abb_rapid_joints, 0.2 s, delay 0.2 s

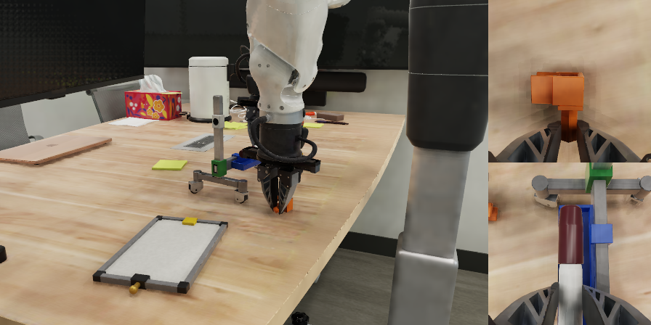R joints 6 -73 -26 -103 96 45 -8, 336 93 96, 6 33 -94, 98 -19 0, 16. L joints -24 -31 68 -126 -24 35 -28, 245 242 21, 0 -2 -100, -98 22 -1, 10. Camera 28 880 294, 39 -88 -27, -91 -40 0
T_ROB_R: MoveAbsJ [5.7,-73.1,-26.2,-102.8,96.3,44.6,-7.9], vmax, fine, tool0;
T_ROB_R: g_MoveTo 16.0;
T_ROB_L: MoveAbsJ [-23.7,-30.6,68.5,-125.8,-24.2,35.2,-28.2], vmax, fine, tool0;
T_ROB_L: g_MoveTo 10.0;

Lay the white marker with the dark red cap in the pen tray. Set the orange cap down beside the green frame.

T_ROB_R: MoveAbsJ [7.2,-74.7,-28.5,-102.1,96.8,42.6,-7.6], vmax, fine, tool0;
T_ROB_R: g_MoveTo 0.0;
T_ROB_L: g_MoveTo 0.0;
